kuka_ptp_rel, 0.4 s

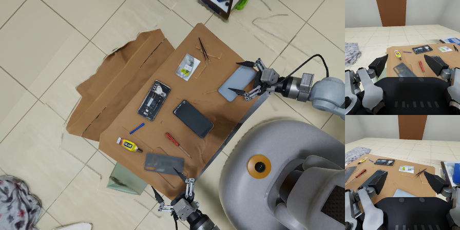R joints -99 67 35 128 20 -18 -5, 403 -208 142, 89 25 -37, 26 -97 -3, 92. L joints 97 -68 -37 -129 -21 19 6, 414 219 158, 90 -23 -36, -24 -97 1, 92. Camera 476 66 966, 3 -5 -100, -83 -55 0

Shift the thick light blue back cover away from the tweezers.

R: PTP_REL {A1 2.63, A2 -12.74, A3 6.40, A4 -2.35, A5 6.98, A6 -8.79, A7 -12.90}
L: PTP_REL {A1 -1.78, A2 17.49, A3 -11.35, A4 3.43, A5 -12.88, A6 11.25, A7 12.22}
